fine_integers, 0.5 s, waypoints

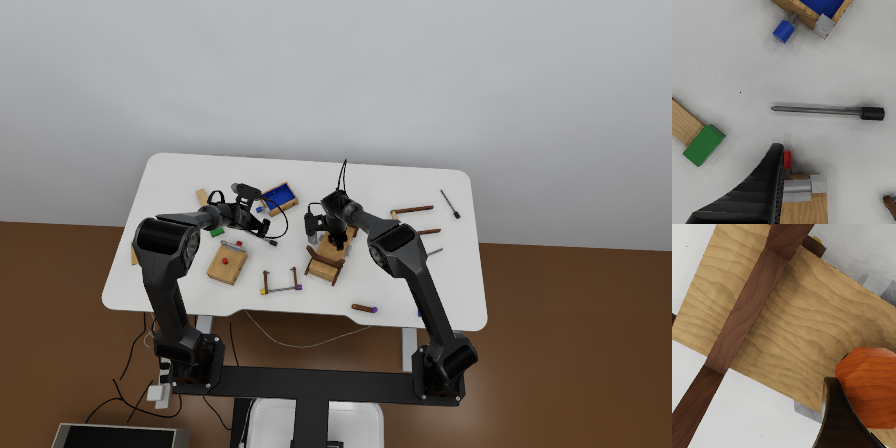R 388 -29 92, -1 -1 -100, 98 18 -1, 35. L 394 231 147, 31 -12 -94, -34 -94 0, 99. Camera -146 -27 1200, 47 0 -89, 5 -100 2
38759,-2909,9194,-20098,-24090,168,3540,39364,23076,14681,29923,-5258,5117,9947

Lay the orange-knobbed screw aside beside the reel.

38865,-2620,9361,-12853,-28714,-102,0,39355,23070,14672,29924,-5265,5116,9980
